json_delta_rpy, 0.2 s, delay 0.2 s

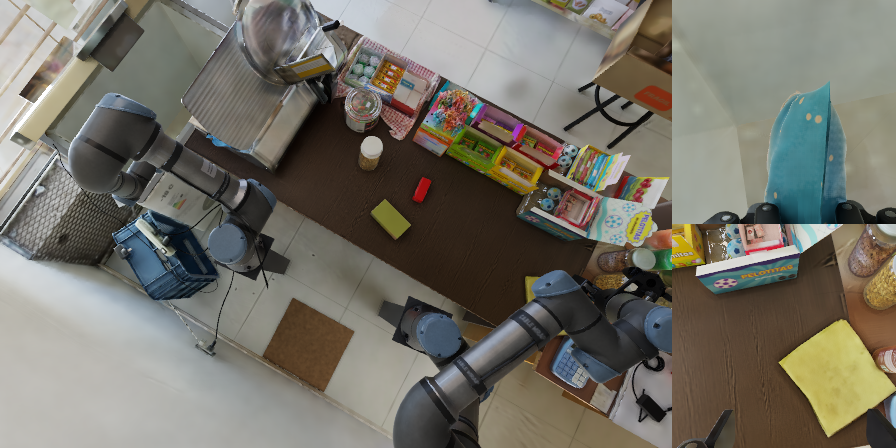R 251 -619 333, 25 -8 -96, -29 -96 0, 87. L 224 960 -91, 18 47 -86, 94 -35 0, 27. Camera 12 -10 1330, 15 6 -99, 39 -92 0

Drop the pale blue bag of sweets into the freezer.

{"right": {"grip": 1.00}, "left": {"position": {"x": 2.7, "y": 8.6, "z": -13.4}, "rotation": {"roll": 0.0, "pitch": 0.1, "yaw": -0.2}, "grip": 0.01}}
